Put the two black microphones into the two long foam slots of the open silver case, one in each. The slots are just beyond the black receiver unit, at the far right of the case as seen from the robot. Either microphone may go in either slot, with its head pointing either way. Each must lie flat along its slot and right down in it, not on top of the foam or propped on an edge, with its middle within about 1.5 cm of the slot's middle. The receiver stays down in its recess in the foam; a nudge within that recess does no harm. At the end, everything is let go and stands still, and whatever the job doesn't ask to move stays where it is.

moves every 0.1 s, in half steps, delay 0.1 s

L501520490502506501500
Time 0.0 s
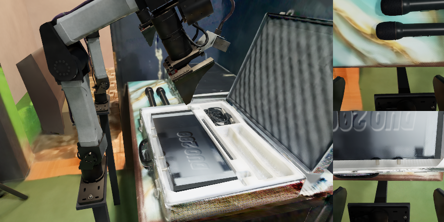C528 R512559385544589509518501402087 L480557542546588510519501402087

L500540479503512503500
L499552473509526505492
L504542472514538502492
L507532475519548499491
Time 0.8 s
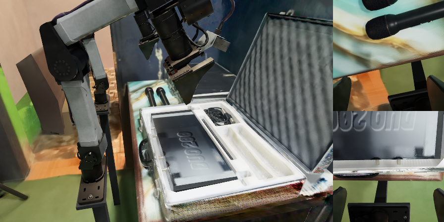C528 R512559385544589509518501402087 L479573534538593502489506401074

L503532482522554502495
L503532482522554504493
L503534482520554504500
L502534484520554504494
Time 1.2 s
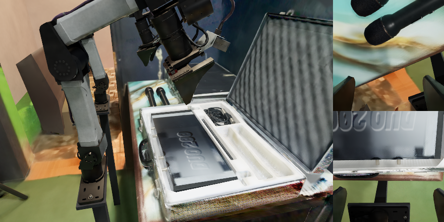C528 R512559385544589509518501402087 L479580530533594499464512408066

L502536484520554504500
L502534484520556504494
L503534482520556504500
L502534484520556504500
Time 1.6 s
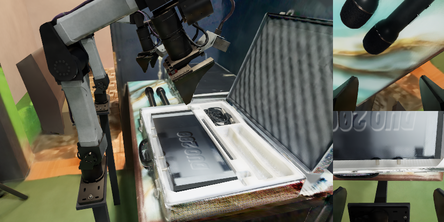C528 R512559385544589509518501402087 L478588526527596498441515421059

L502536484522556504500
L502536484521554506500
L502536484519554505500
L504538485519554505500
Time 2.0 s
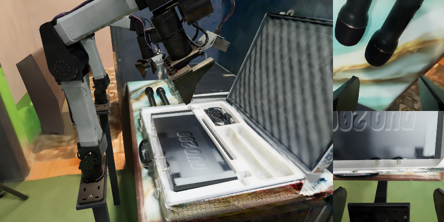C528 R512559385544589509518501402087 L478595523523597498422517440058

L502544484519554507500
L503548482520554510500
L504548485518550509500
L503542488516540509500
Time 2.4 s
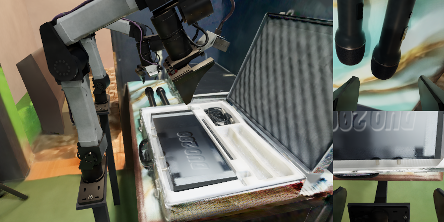C528 R512559385544589509518501402087 L478602519519598500409517463058

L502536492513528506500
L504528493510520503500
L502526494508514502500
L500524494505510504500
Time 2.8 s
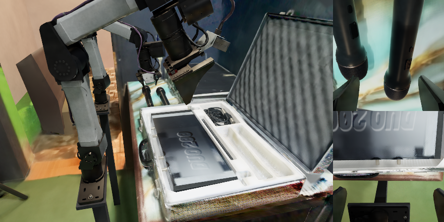C528 R512559385544589509518501402087 L478607517517599501405517475058

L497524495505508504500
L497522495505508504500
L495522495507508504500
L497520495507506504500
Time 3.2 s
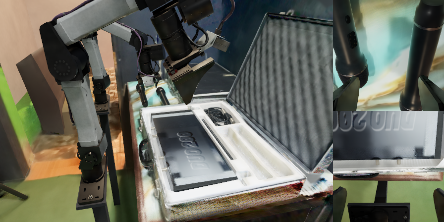C528 R512559385544589509518501402087 L479610516517598501404517478058

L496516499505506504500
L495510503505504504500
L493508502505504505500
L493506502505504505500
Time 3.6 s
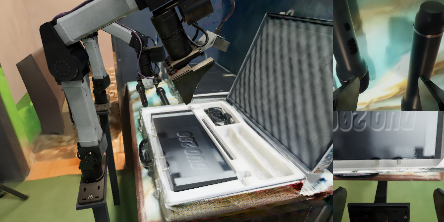C528 R512559385544589509518501402087 L479612515518598502404518479058

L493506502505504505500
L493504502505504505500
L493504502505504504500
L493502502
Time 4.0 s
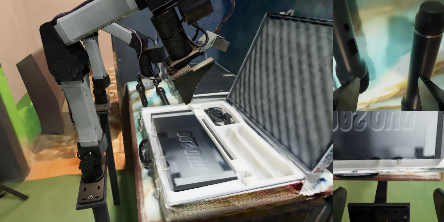C528 R512559385544589509518501402087 L479612516517599502404517480058

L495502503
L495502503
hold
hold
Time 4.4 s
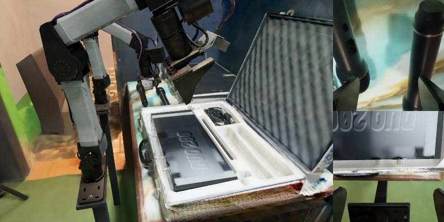C528 R512559385544589509518501402087 L479612516517599503403517481058

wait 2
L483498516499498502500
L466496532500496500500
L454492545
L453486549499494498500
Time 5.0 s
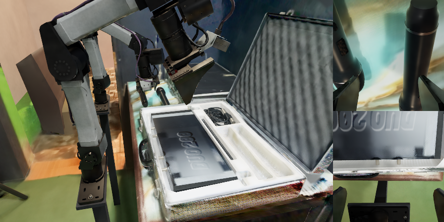C528 R512559385544589509518501402087 L476614518515599504403516481058

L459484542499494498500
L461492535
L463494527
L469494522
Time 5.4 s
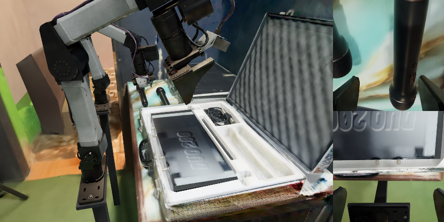C528 R512559385544589509518501402087 L471612524518598505404519479058

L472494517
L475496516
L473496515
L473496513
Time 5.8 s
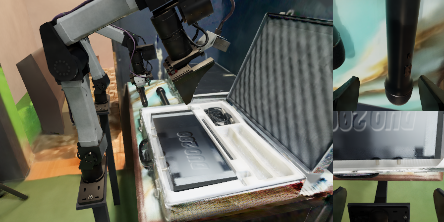C528 R512559385544589509518501402087 L468612528518598506404519479058

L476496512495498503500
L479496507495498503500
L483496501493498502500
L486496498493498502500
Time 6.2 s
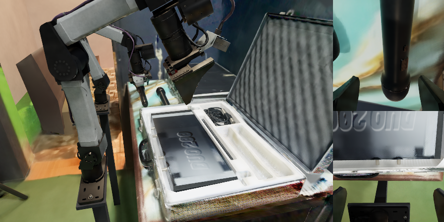C528 R512559385544589509518501402087 L467612530517598507404518479058

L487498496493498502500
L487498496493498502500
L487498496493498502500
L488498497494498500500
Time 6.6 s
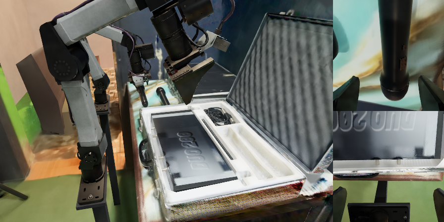C528 R512559385544589509518501402087 L466612530517598506404518479058

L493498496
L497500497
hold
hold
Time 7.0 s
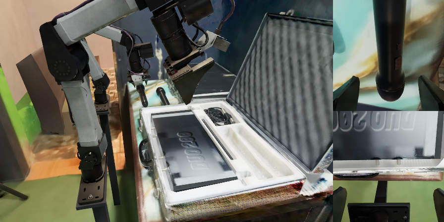C528 R512559385544589509518501402087 L465611530517598504404517478058

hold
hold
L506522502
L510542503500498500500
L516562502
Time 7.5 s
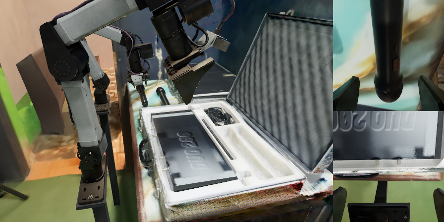C528 R512559385544589509518501402087 L463613529515599504404515478058

L530570504502498494500
L541562503501498490500
L545554504501498488500
L546538505502498486500
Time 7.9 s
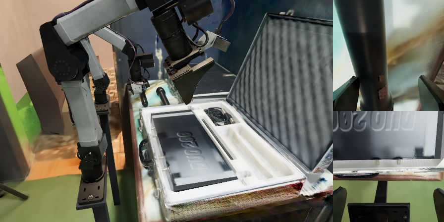C528 R512559385544589509518501402087 L463623530511599504403511477058

L536534504501498488500
L532520503501498488494
L528510504501498488494
L524504503501498490500
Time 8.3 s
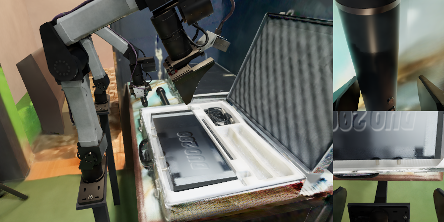C528 R512559385544589509518501402087 L465628530512599504403513477055

L522504502500498492500
L518504501502498494500
L518504501502498494500
L514504502502498494465
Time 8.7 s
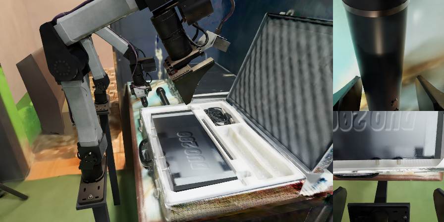C528 R512559385544589509518501402087 L466628530514599504404514477053

L510500501501498496465
L506500502501498498479
L502500501501498498484
L502500501501498498483
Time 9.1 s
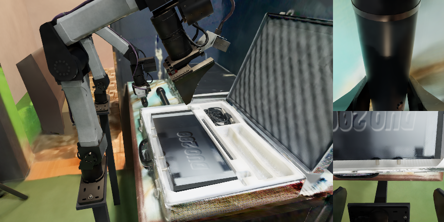C528 R512559385544589509518501402087 L467629530516599504404516477035

L502500501501498498483
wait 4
L498480499
L497462497
R498502520500498500495 L494432492
R496504543502496501495 L495404488
R496504543 L497408489
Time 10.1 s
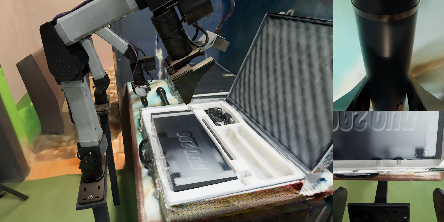C528 R512559386544589510520501402084 L467626530516599503405516475035

R493508546503494503494 L496408478502504499490
R493510548503490505494 L487412471503506503490
R491510554503486505500 L488406468503508503490
R491512560504482507494 L498400462505514491490
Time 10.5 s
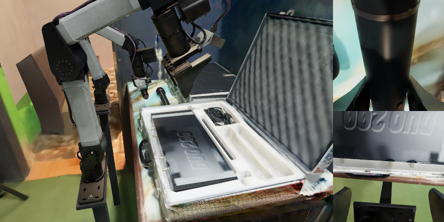C528 R511559395543589515527503404078 L469615525518598502404518477035

R491516560506482510494 L502404457506520485490
R495518555505484512500 L499418460507520483490
R493518562507480512494 L508422459510524480490
R490516572509476513495 L516424457512526474490
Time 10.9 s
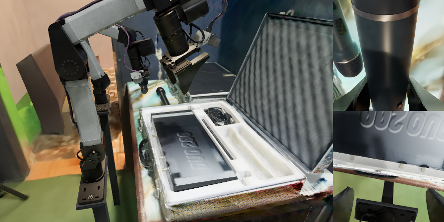C528 R510561403538590519538504407071 L471605516525597498404524488035

R489508559509480511500 L518432468511522476490
R488508563511480512494 L525432463509522469490
R487504567512476510494 L533430457508524465490
R487502561510480509500 L534434462507522467490
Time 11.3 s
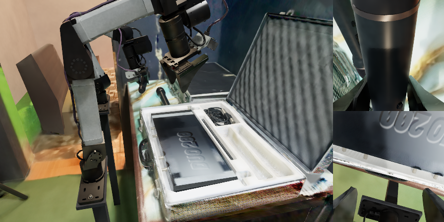C528 R510564412531592525547508412064 L472601508531595496405531502035

R488506565510476509494 L547432451505524460490
R487508569511474512495 L558430444505526454490
R487506559510478509500 L555432451504522457490
R488506563510474509500 L560432444502526455490
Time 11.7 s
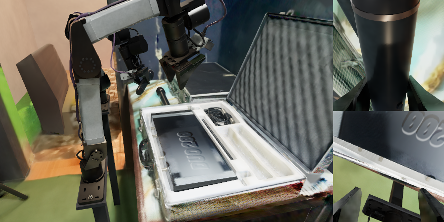C528 R508566422523592531557513419057 L474598500538592493409539515035

R487508567510472509500 L563434439503528453490
R489504559510476507500 L557438446504526455490
R488508563509472511500 L560444436502530455490
R489510568509472511500 L563450433505530454490
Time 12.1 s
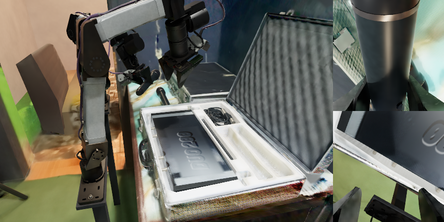C528 R507568431516592536565518426057 L479595491548587486417550526035

R489506559510474509500 L554456443506526458490
R481514565509474513500 L557456433504530455490
R482514572509474513500 L561450426504532451490
R484508562507478510500 L555450437502526457490
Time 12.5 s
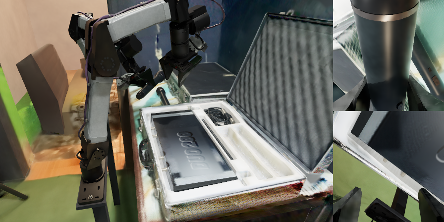C528 R507570440508591540572522435057 L483595482555581480428558537035

R483510551502484513500 L556448429501528454490
R485506537496492515500 L559444423500530450490
R485502525496496513500 L559446409500536448490
R476504510496498515500 L560444401499538446490
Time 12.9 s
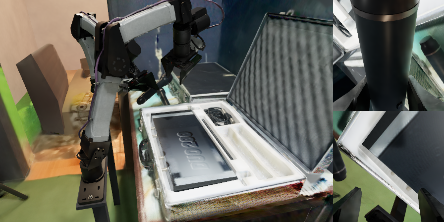C528 R508572449504591542577524441057 L487596472559576473440564548035

R471504494493500517500 L560438401496532447490
R473502492496500515500 L554432405493528450490
R475500493496500513500 L549430414492522454490
R477502493496500513500 L545428430491516458490
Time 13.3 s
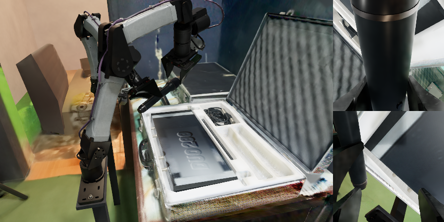C528 R508572450502591541577525442057 L491598460562570464456569558035

R480502496497500512500 L540428439490510464490
R486502498498500508500 L536426446488506468490
R490500499 L535424450488504470490
R494500500 L537418452488502470490
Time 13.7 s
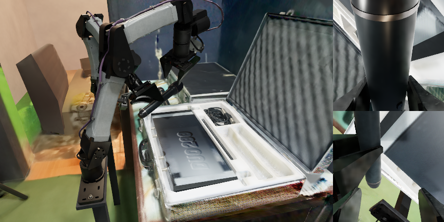C528 R505572449498592540576527441057 L493600455562568461462570561035

L538412453488502468490
L539408451487500467490
L538408453486500469490
L537412457488500470490
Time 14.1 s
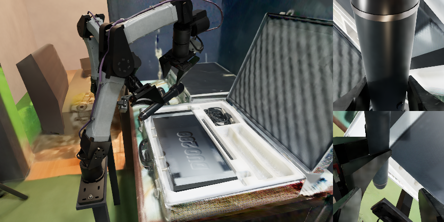C528 R505572449497592540576528441057 L494601451563567461464570562035

L536412462487500471490
L532414468487500471490
L531414471487500471490
L531414471487500471490
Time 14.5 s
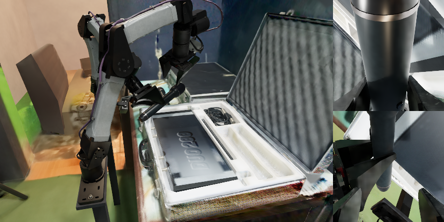C528 R505572449497592540576528441057 L494601450563567460464570562035

L531414471487500471490
L531414471487500471490
L528422475487500473490
L519442483489500480490
L510466493493500488490
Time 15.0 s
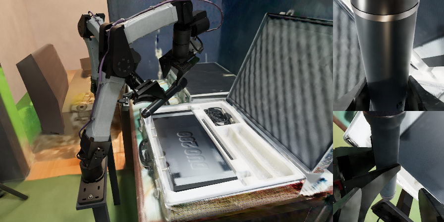C528 R505573449497592539576528441057 L497593447568560458471575559035

L503482497495500495490
L501488498
L498492499
L498492499
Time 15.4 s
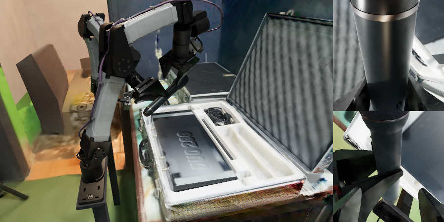C528 R505573449497592539576528441057 L499591446571557458473577558035

L498494499
L498494499
L498494499
L498494499
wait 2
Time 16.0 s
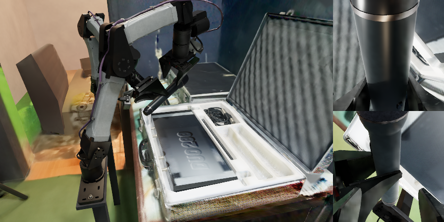C528 R505573449497592539576528441057 L499590446571556457474577558035

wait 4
L498504499
L498504499
L498504499
L498504499
L498504499
R501506504503500497500 L498504499
R500512508505500495500
R499528518506498493500
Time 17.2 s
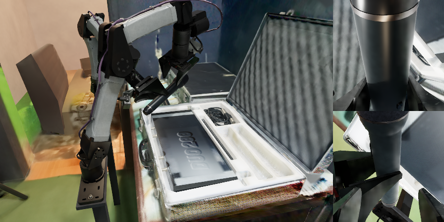C528 R504573449497592539576528441057 L499590446571556457474578557035

R504540530506496493500
R508548538506496493500
R512552539504498495500
R513544535504500495500
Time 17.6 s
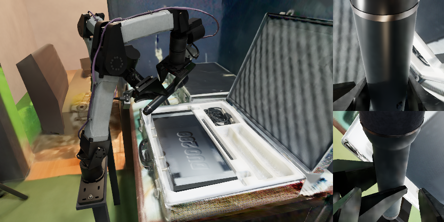C528 R502580452496592540578528444057 L498590446571556457474578557035

R514534531504502495500
R516526523504502495500
R514522516
R514516510
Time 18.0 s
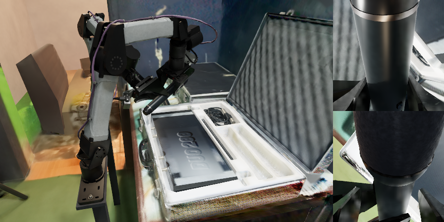C528 R502586455496591541579528445057 L498590446571556457474578557035

R510510507
R509504505
R507504504
R506504502498504499490
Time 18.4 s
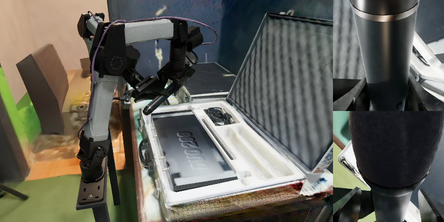C528 R503587456497591542579528445057 L498590446571556457474578557035

R506506502498504499490
R506506502498502499494
R504504501
R502504501
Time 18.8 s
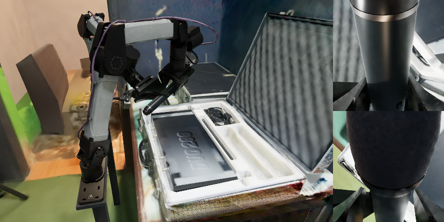C528 R503587456498591541579527444048 L498590446571556457474578557035

R502504501
R501504502498500501471
R501504502499500502471
R501504502499500502481
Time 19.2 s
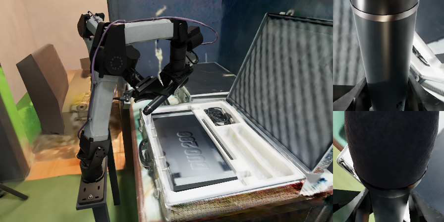C528 R504587456499591541579526444037 L498590446571556457474578557035

R499504502499500502483
R499504502499500502483
R499502502499500502483
hold
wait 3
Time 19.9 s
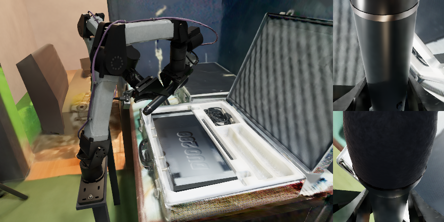C528 R503587456498591541578527444036 L498590446571556457473578557035

L500500500501500498523
L502500501502500499523
L502500501502500499520
R500490500 L499506504
